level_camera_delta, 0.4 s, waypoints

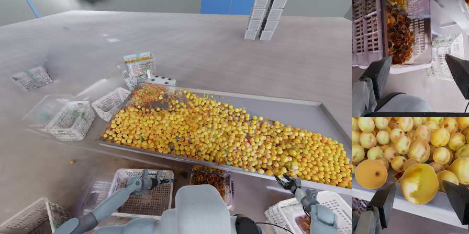R 727 1034 392, -8 47 88, 100 0 9, 60. L -39 1062 367, 83 50 23, 54 -83 -16, 66. Camera 1504, -2 72 70, 100 2 0

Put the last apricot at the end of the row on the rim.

R502483475500500500501 L500500500500500500501
